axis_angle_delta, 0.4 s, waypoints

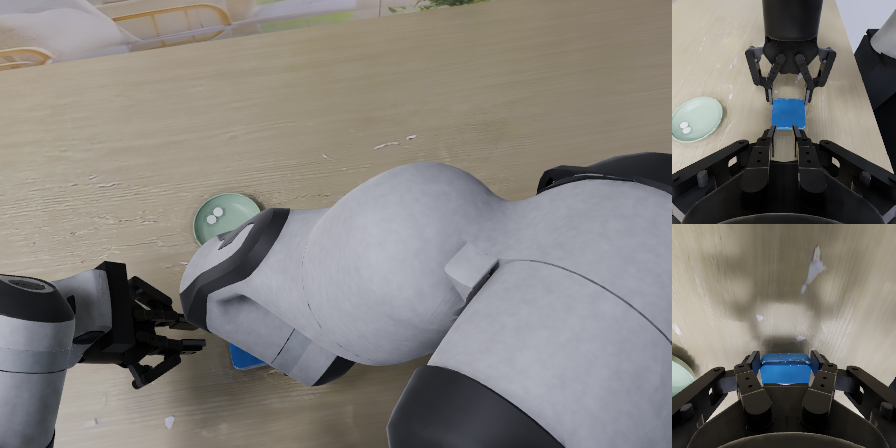R 321 -5 33, 1 33 -94, -100 0 -1, 59. L 327 102 100, 2 -68 -73, -100 -2 0, 20. Camera 48 -25 983, 40 -8 -91, -21 -98 0

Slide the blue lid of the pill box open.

right position: 1.0 1.3 -1.3; rotation: 0.93 0.37 0.06 0.6; gripper: 1.9
left position: 0.4 -2.2 -2.4; rotation: -0.40 0.36 -0.84 1.2; gripper: 2.0
